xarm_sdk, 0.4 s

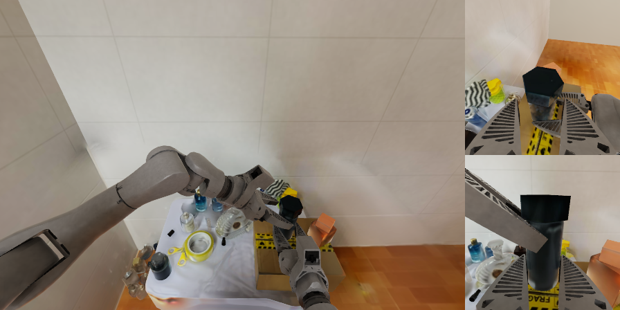R 446 -155 192, 97 0 -26, 0 -100 0, 63. L 444 -131 261, 20 -74 -65, -97 -26 0, 84. Base. Camera 44 26 743, 84 0 -55, 0 -100 0
right.set_servo_cartesian([445.7, -155.3, 192.1, 179.1, -74.9, 1.1])
right.set_gripper_position(450)
left.set_servo_cartesian([444.0, -131.0, 260.6, -179.6, -49.8, -75.3])
left.set_gripper_position(597)
base.move(0.0, 0.0, 0.0)

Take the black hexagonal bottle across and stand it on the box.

right.set_servo_cartesian([445.7, -155.3, 192.1, 179.2, -74.9, 1.0])
right.set_gripper_position(392)
left.set_servo_cartesian([438.4, -117.4, 270.1, -180.0, -49.6, -75.0])
left.set_gripper_position(608)
base.move(-0.3, -0.3, 0.0)
